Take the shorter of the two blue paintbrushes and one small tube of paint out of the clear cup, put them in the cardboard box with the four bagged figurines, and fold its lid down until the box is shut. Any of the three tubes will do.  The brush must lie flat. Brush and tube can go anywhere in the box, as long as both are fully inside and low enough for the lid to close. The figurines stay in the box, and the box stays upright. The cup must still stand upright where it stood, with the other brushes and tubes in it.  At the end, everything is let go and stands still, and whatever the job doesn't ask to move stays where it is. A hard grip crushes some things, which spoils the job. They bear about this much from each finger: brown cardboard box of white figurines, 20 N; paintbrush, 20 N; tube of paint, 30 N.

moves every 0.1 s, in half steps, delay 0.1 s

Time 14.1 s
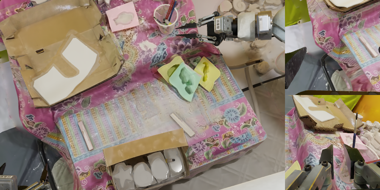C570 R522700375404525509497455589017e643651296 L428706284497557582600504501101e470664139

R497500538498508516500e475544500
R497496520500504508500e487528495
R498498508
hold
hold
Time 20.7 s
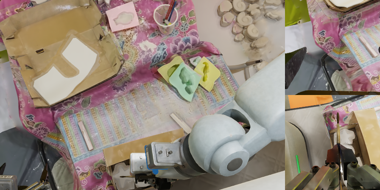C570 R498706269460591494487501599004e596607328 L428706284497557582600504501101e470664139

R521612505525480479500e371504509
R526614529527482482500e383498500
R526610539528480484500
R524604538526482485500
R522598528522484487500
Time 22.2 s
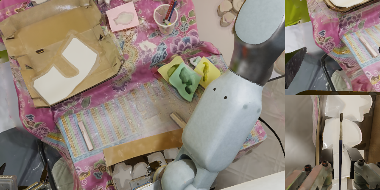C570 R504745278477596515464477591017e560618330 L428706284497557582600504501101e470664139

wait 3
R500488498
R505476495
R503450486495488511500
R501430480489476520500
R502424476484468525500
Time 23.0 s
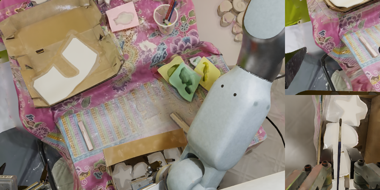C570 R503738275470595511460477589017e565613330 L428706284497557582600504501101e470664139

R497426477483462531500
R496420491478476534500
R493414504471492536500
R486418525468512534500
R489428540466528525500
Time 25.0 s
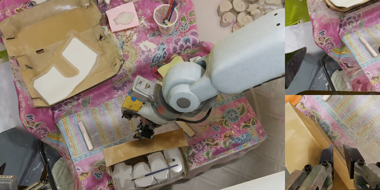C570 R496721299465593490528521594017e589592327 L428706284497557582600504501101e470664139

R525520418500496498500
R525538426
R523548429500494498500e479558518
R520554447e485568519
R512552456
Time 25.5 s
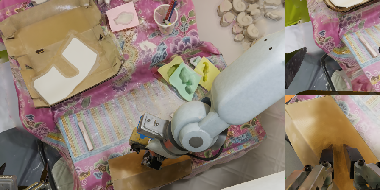C570 R500729285466594491526518595017e585599329 L428706284497557582600504501101e470664139

R508544475499498498500
R506538485
R501526496e505542505
R503518497e513538505
R500508498
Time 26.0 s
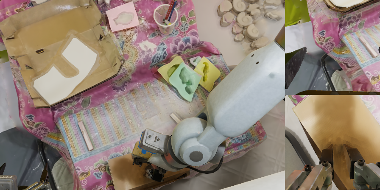C570 R502738280467594490524518595017e582609331 L428706284497557582600504501101e470664139

hold
hold
hold
R500482500
R500466500
R510430509502498500540
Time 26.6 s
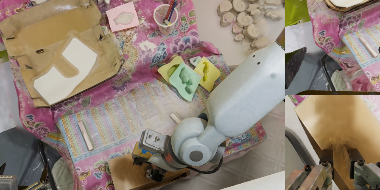C570 R502736280467594490525519595017e587608330 L428706284497557582600504501101e470664139

R525406516502498500540
R537400527501500502540e604434469
R548406534501500502540e619438458
R537432525500500502540
R523456516500500500529
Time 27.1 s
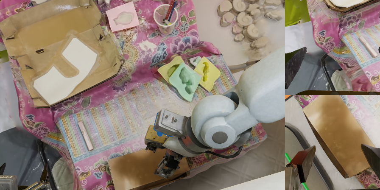C570 R510716286467594491524518595078e603595325 L428706284497557582600504501101e470664139

R513482505500500500515
R504492501500500500505e499482494
R501498496e493486496
hold
hold
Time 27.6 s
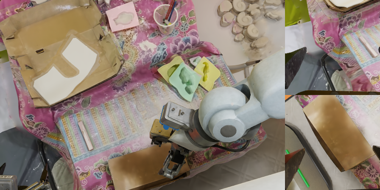C570 R513713287467594491524518595100e608590321 L428706284497557582600504501101e470664139

hold
hold
hold
hold
hold
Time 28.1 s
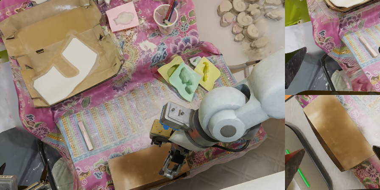C570 R513713287467594491525518595100e608590321 L428706284497557582600504501101e470664139

hold
hold
hold
hold
hold
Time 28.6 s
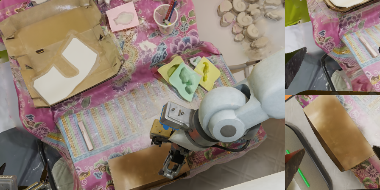C570 R513713287467594491525518595100e608590321 L428706284497557582600504501101e470664139

hold
hold
hold
hold
hold
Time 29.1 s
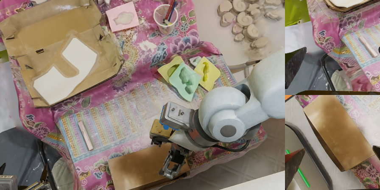C570 R513713287467594491525518595100e608590321 L428706284497557582600504501101e470664139

done
